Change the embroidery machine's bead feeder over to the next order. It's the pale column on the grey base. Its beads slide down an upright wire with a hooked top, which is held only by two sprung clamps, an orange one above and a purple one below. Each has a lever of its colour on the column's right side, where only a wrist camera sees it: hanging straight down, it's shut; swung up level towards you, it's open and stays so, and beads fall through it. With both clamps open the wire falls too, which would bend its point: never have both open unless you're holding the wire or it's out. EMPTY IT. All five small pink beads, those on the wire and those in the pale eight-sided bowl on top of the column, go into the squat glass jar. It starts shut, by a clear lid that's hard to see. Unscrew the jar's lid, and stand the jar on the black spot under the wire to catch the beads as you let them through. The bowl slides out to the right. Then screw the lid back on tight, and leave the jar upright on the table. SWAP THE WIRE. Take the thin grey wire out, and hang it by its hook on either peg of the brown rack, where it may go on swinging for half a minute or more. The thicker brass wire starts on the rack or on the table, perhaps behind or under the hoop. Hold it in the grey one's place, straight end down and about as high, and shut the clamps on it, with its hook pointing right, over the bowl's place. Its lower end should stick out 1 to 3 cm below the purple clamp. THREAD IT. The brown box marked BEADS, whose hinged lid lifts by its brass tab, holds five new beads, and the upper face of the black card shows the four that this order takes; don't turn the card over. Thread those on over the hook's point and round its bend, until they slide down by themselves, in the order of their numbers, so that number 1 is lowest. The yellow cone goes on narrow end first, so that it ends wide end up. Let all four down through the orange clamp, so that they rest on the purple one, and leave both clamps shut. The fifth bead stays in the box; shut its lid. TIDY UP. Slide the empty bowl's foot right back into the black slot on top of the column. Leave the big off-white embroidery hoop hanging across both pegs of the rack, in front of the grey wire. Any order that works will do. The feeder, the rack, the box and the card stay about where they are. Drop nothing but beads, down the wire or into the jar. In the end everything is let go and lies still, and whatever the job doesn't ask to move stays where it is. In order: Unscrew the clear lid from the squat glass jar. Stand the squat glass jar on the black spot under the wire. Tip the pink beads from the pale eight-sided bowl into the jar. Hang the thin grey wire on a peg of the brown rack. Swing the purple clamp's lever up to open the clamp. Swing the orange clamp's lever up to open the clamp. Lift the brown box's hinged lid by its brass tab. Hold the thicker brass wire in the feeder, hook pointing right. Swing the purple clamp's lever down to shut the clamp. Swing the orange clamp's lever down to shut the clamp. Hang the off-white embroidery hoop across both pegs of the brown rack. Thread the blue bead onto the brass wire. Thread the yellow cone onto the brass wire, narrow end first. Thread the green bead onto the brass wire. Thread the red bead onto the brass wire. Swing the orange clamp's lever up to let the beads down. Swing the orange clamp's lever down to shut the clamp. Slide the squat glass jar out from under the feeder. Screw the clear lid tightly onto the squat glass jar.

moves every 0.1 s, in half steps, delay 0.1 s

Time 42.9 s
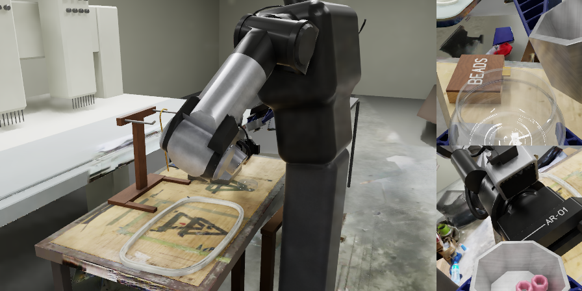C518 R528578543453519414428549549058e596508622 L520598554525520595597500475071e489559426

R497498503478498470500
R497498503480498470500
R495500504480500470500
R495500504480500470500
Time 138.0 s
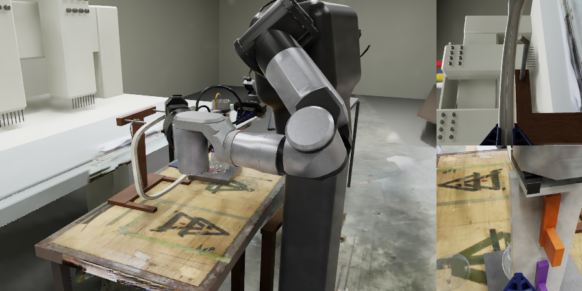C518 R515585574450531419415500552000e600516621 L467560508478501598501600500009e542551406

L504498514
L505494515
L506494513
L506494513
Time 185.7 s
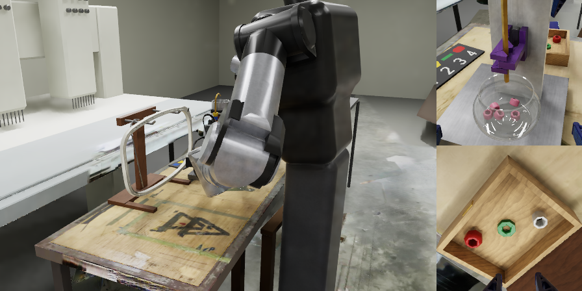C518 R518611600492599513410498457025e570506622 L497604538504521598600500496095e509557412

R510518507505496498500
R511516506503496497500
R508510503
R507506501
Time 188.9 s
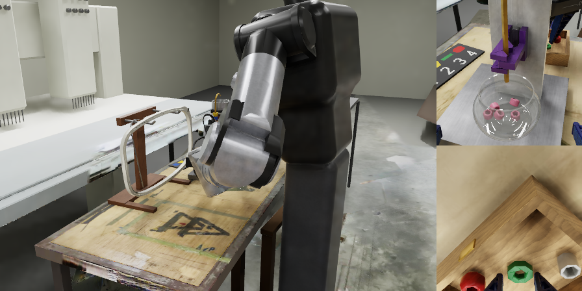C518 R520625602493598516412501453024e568516622 L497604538504521598600500496095e509557412

hold
R502500499500500500495
R500500500500500500495
R500500500500500500495
R500500500500500500495
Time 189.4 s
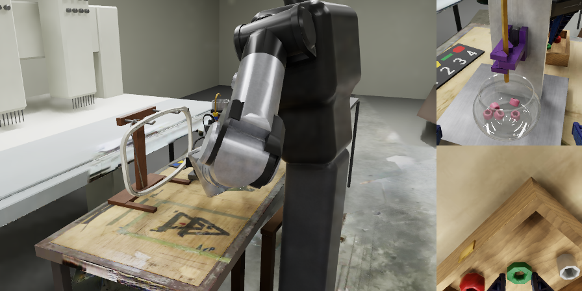C518 R520625601493598516412501453020e568516622 L497604538504521598600500496095e509557412

R500500500500500500495
R500500500500500500495
R500500500500500500495
R500500500500500500495
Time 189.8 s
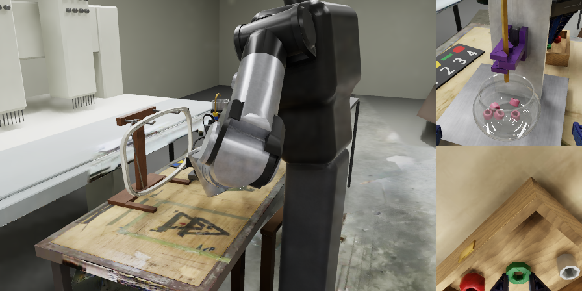C518 R520625601493598516412501453016e568516622 L497604538504521598600500496095e509557412

R500500500500500500508
hold
hold
hold
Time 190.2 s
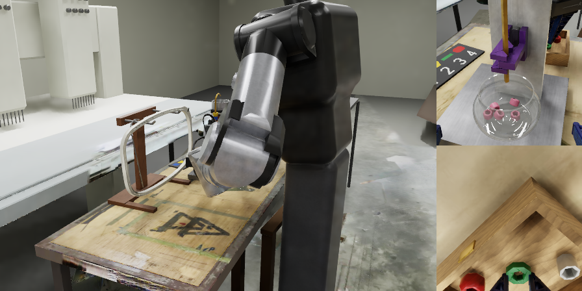C518 R520625601493598516412501453016e568516622 L497604538504521598600500496095e509557412

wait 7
R500492500
R500484500
R500464500
R499450498
R485434487489506500500
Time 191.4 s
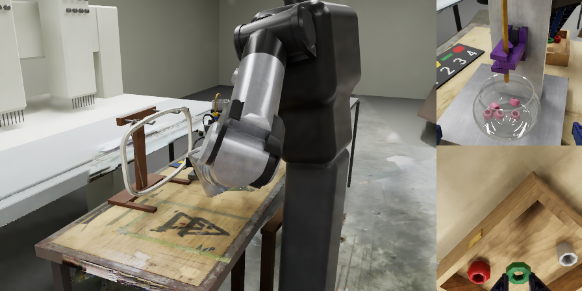C518 R520621601493599516412501453016e569513622 L497604538504521598600500496095e509557412

R475424474479510498500
R458414470474514501500
R456414469470516500500
R456418474468516501500
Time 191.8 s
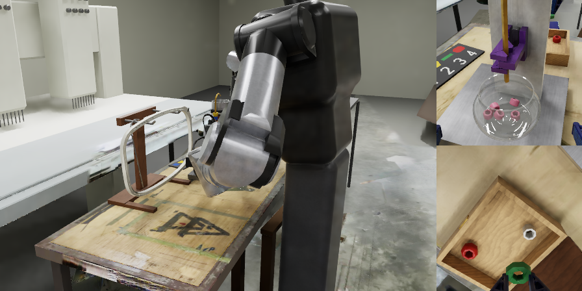C518 R517605595497600500408497461016e571504623 L497604538504521598600500496095e509557412

R459424477470516500500
R461432480470516500500
R464434483467516499500e507500501
R466440489467516499500e507506501
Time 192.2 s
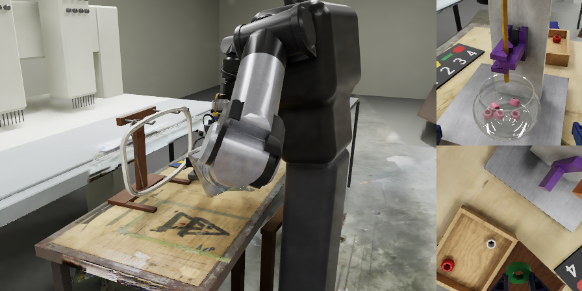C518 R510591589497597476404490472016e573500622 L497604538504521598600500496095e509557412

R469446490467516499500
R472450491467516499500
R474454492467516499500
R476458491467514499500
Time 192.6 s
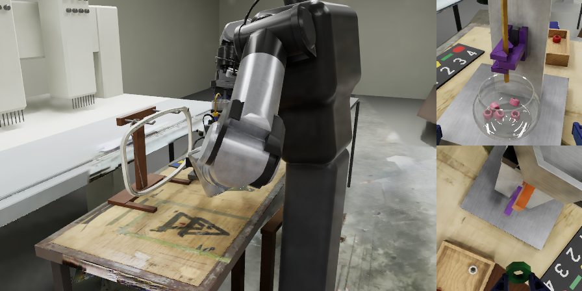C518 R504579585494588453402486486016e574501623 L497604538504521598600500496095e509557412

R478460490467514499500
R481462491467514499500
R483464492465514500500
R485466491465512500500
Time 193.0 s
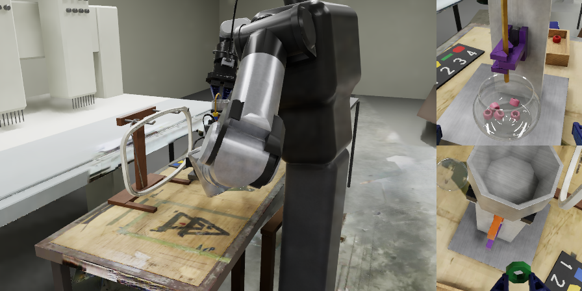C518 R500571583489574433401485499016e573504623 L497604538504521598600500496095e509557412

R487468490466512498500
R489470490464512498500
R493472490465514500500
R498476490467514499500e509512500
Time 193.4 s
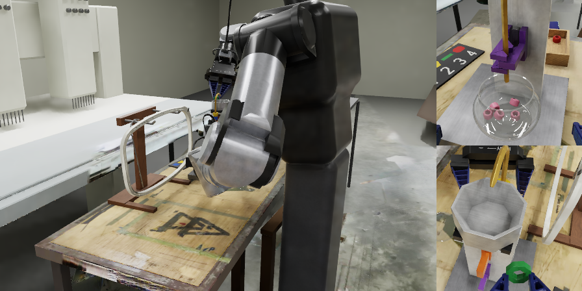C518 R498564580483555418402487511016e573508623 L497604538504521598600500496095e509557412

R501478488465512500500e509512500
R505486487467512499500
R510492483464510498500
R512494477465510500500
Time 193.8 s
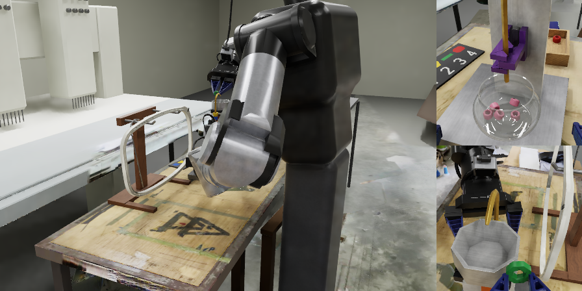C518 R499559577476532409403491523016e576512623 L497604538504521598600500496095e509557412

R513498475465510500500
R508500483478506501500
R507504486485504500500
R506500484486504502500
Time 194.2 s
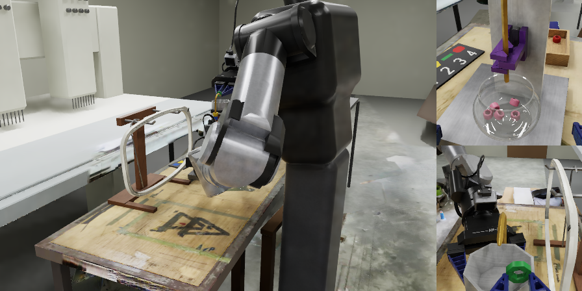C518 R501559573470514406405496529016e579518623 L497604538504521598600500496095e509557412

R508504483485504500500
R507502486486504502500
R506502489489504500500
R504502489489504500500
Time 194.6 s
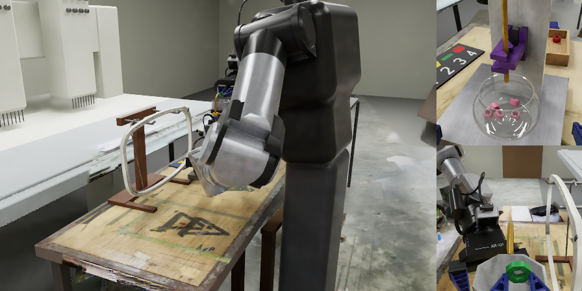C518 R502559570468504406405499532016e581521623 L497604538504521598600500496095e509557412

R503502488488504503500
R504502489492502501500
R502500495
hold
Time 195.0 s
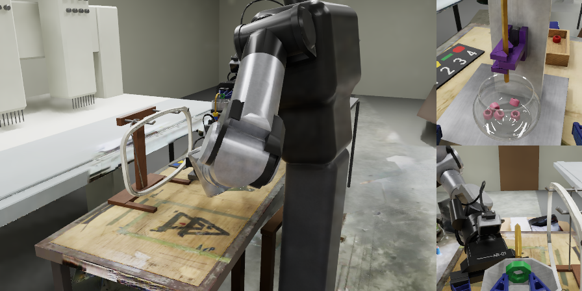C518 R503560569466498406406500534016e582523622 L497604538504521598600500496095e509557412

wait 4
R498498496495500502500
R496498491488500503500
R495498485483500505500
R495494485481502506500
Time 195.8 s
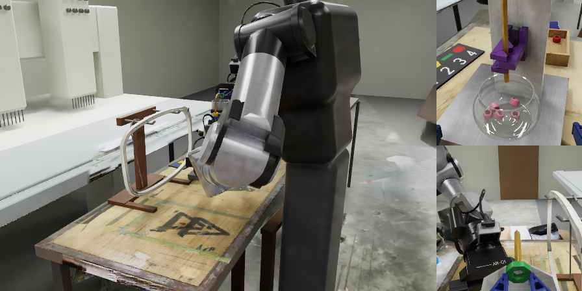C518 R503559567466492406406500534016e582526622 L497604538504521598600500496095e509557412

R496494486485502505500
R494494487491500504500
R494488485495498502500
R495486483
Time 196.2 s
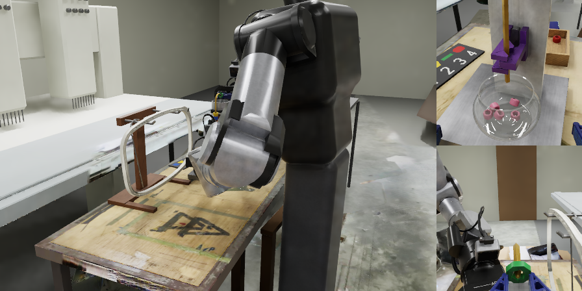C518 R502558564465483408406500535016e581530620 L497604538504521598600500496095e509557412

R495486483502500499500
R495486485505500498500
R498490490515498495500
R499492492525498491500
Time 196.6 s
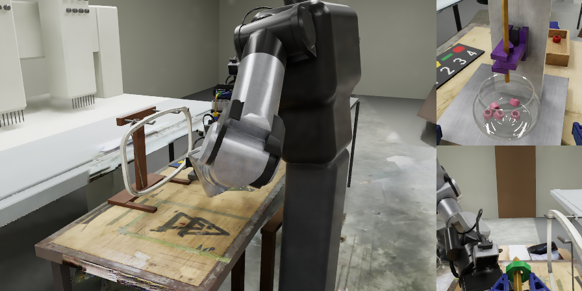C518 R500557561465487407407501536016e581527621 L497604538504521598600500496095e509557412

R499494494526500490500
R500492491526498490500
R500492491526498490500
R499494494527498492500
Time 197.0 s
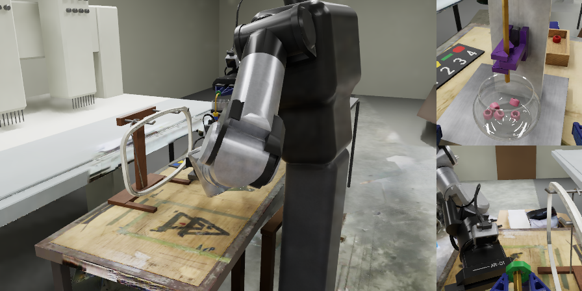C518 R500556560464507407407501536016e584517623 L497604538504521598600500496095e509557412

R499494494526498490500
R499494494528498490500
R499494492529498491500
R499494492527498492500
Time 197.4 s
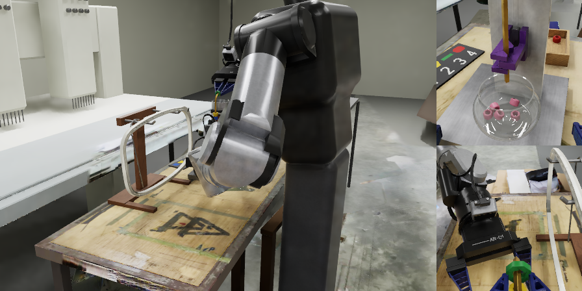C518 R499556559466529410407501536016e585507624 L497604538504521598600500496095e509557412

R499496492526498490500
R499496492526498490500
R499496494527498492500
R499496494527500492500
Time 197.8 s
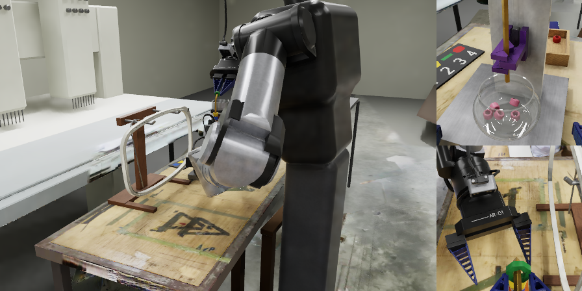C518 R499557558470549418406502535016e583500623 L497604538504521598600500496095e509557412

R499496494526500490500
R499498494526498490500
R499498492529498491500
R498498490527498492500
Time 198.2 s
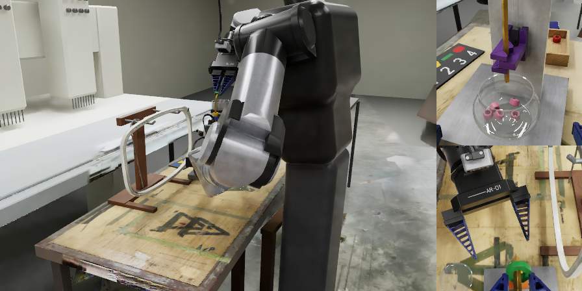C518 R499557558474566430407502536016e580494622 L497604538504521598600500496095e509557412

R499498492519496494500
R499498494513498494500
R498496496507500497500
R499496498
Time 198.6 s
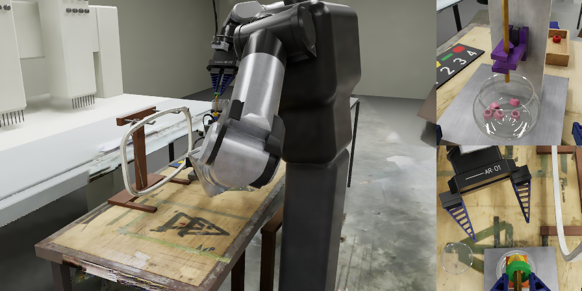C518 R499557557478576439407502536016e576491621 L497604538504521598600500496095e509557412

R499496498e499508503
R498496496
R498496496
R498496496
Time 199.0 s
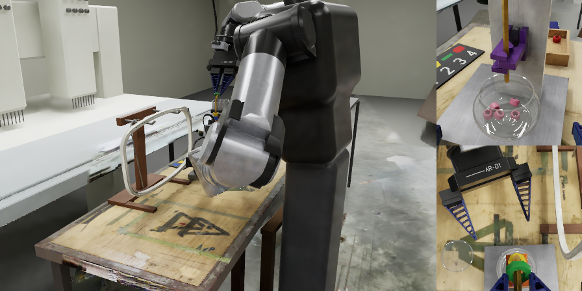C518 R499557557478576439407501536016e575491621 L497604538504521598600500496095e509557412

R498498496
R498498496
R498496496
R498496496
R498496496
R498496496
R498496496
R499498498499498503514
R499498498499500503508
R501502502
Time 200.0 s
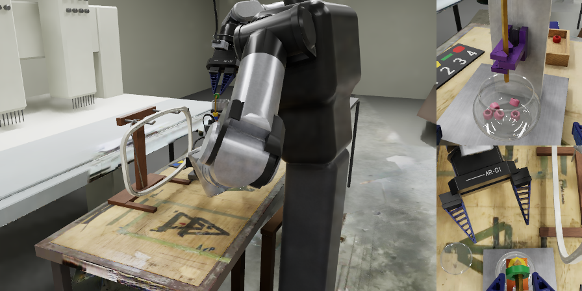C518 R499556556477576439406500535024e575491621 L497604538504521598600500496095e509557412

R502504505
R502498510
R503492512
R504474520
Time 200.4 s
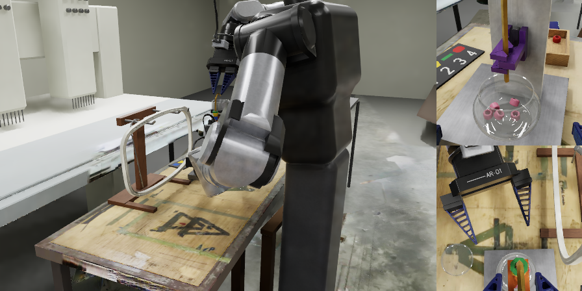C518 R499556556477575438406501535025e576491621 L497604538504521598600500496095e509557412

R508462527
R516470541506496499500
R525484552511492500500
R529512555513488501500
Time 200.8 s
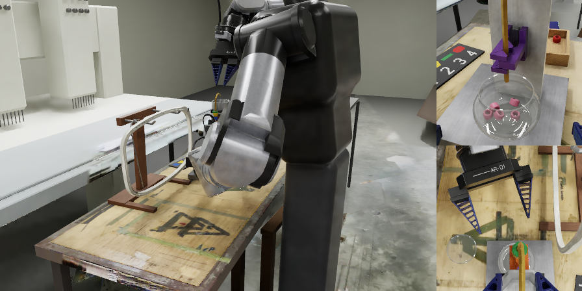C518 R502549562479577440405500532025e579489621 L497604538504521598600500496095e509557412

R532538553516486502500
R537552554520486500500
R537554549520484500500
R536556547520482500500
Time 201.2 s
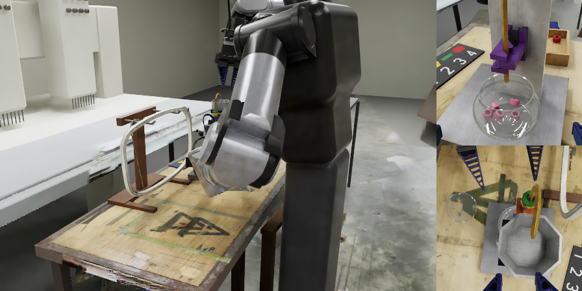C518 R508556572484584448402494521025e583489621 L497604538504521598600500496095e509557412

R536556545519484498500
R533556544519486498500
R533558544520484500500
R532558543518484501500
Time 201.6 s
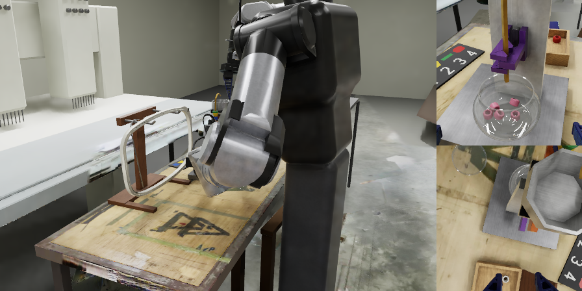C518 R514566581489590458401491507025e585490621 L497604538504521598600500496095e509557412

R529560540519484498500
R527564541522484499500
R524558533518484501500
R525560531517484499500
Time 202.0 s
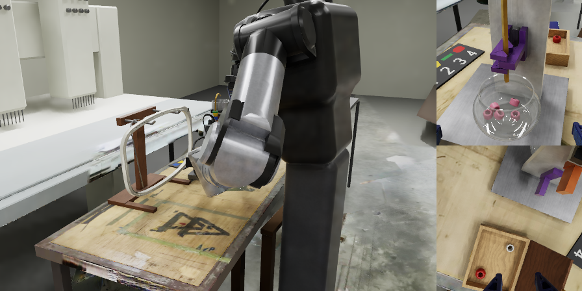C518 R518578589491595471401489494025e587492621 L497604538504521598600500496095e509557412

R524564535522484499500
R523560527519486498500
R522560525519484498500
R520566530522482499500
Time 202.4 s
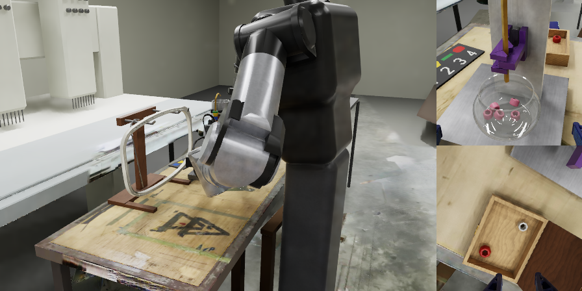C518 R521589595493598484402490481025e586494622 L497604538504521598600500496095e509557412

R520552520517486499500
R519552518519486498500
R516554521522484499500
R519548513516486497500
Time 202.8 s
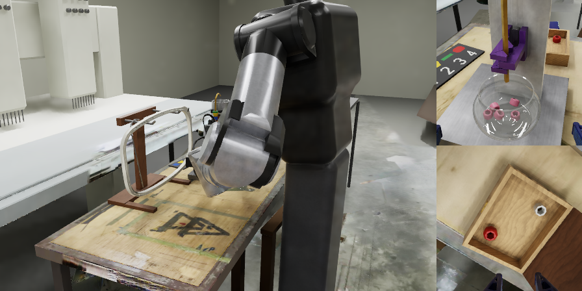C518 R523600601493600499406493468025e583498623 L497604538504521598600500496095e509557412

R516538512514488496500e493530503
R515534513514490496500e493530503
R512530512511492500500
R511524510508494499500
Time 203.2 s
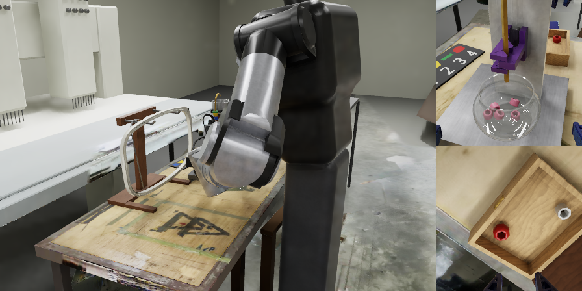C518 R524607603493599508409497459025e581503623 L497604538504521598600500496095e509557412

R512522508507496497500
R510518507508496499500
R510518509506496499500
R512518508505496498500
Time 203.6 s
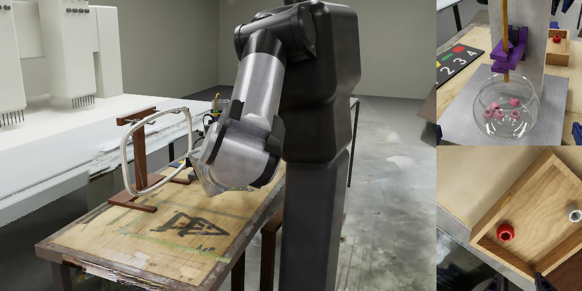C518 R525611604492599513410498456025e579506624 L497604538504521598600500496095e509557412

R510518509505496498500
R509514509505496498500
R510508507
R507504506
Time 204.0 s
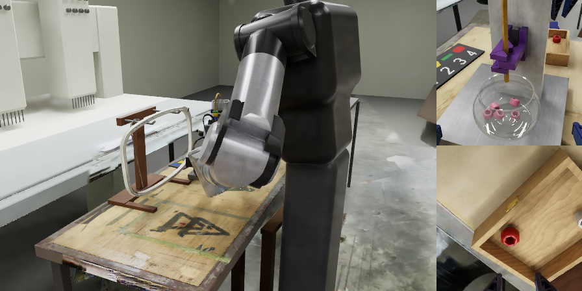C518 R525613605492598516412500453025e579507624 L497604538504521598600500496095e509557412

R507504506
R506504504
R506504504
R507504506
R507504506
R507504506
R507504506
R507504506
R507504506
R506502504
R503500503
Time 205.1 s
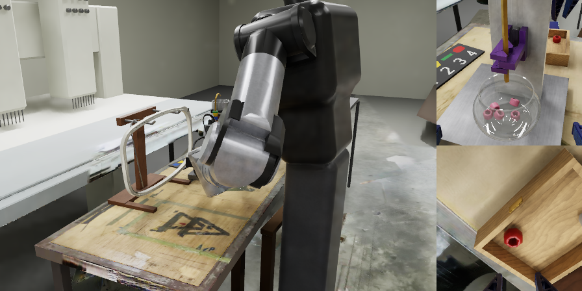C518 R526613605492598516412501453025e578508624 L497604538504521598600500496095e509557412

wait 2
R502512504
R500522504
R499532503
R496532502500502500500
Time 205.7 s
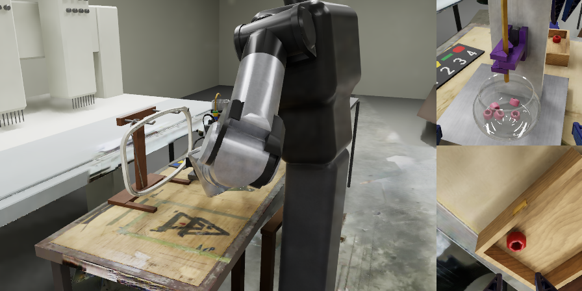C518 R526616606492598516412501453025e578509623 L497604538504521598600500496095e509557412

R499528503
R500516500
R500512500
R499514498
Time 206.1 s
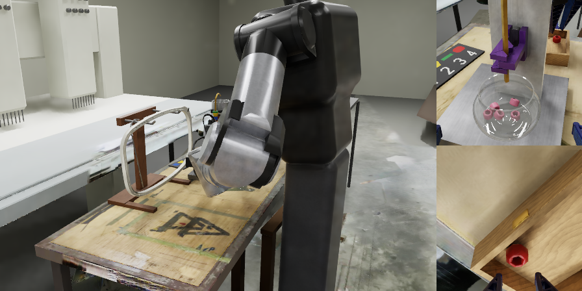C518 R525621607493598517411501454025e576512623 L497604538504521598600500496095e509557412

R500516500
R500516500
R499516498
R501512497
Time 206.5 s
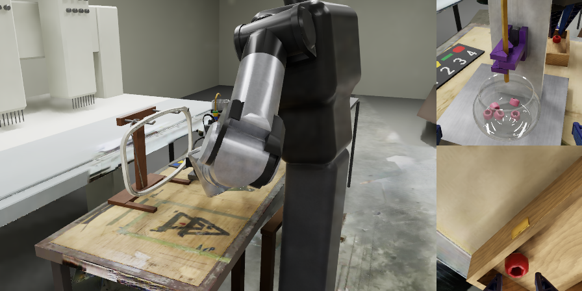C518 R525623607493598517411501454025e576514623 L497604538504521598600500496095e509557412

R502508499
R500506500
R500506500
hold
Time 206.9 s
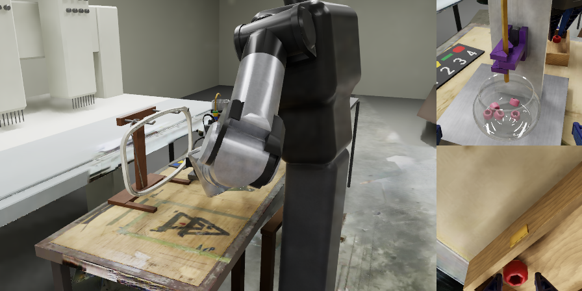C518 R525625607492598517411501454025e575515623 L497604538504521598600500496095e509557412

hold
hold
R502502499500500500495
R502502499500500500495
R501500497498500501495
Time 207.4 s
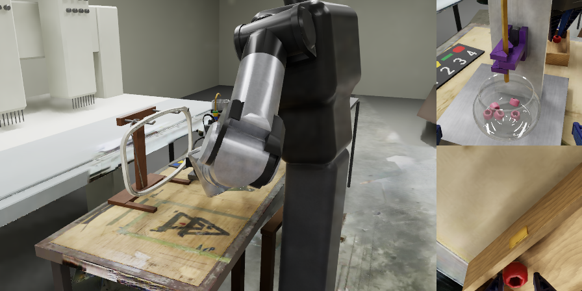C518 R525625607492598517411501454022e575515623 L497604538504521598600500496095e509557412

R499500498498500501495
R500498500500500500495
R500498500500500500495
R500498500500500500495
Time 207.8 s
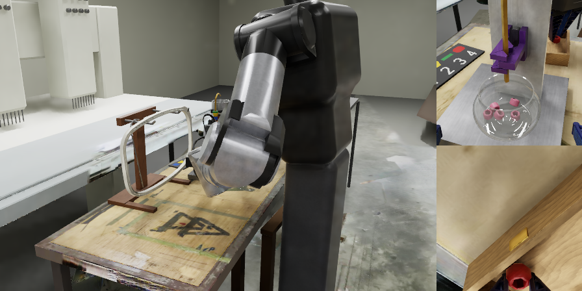C518 R525625607492598516411501454016e575515623 L497604538504521598600500496095e509557412

R500498500500500500495
R500498500500500500495
R500498500500500500508
hold
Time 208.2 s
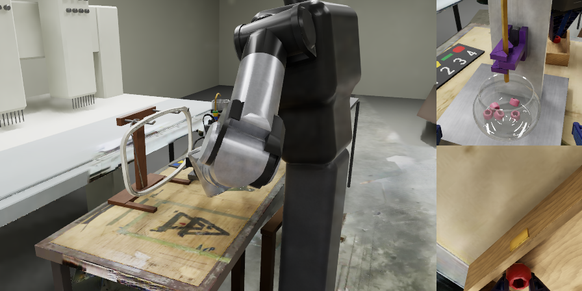C518 R525625607492598516411501454016e575515623 L497604538504521598600500496095e509557412

hold
hold
R499490498
R499480498
R497460497498500501500
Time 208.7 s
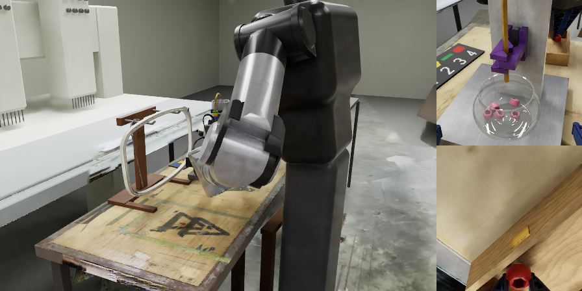C518 R526624607493598516411501454016e576514623 L497604538504521598600500496095e509557412

R495444494
R474430472486508498500
R458424451472514495500
R439418452470516500500
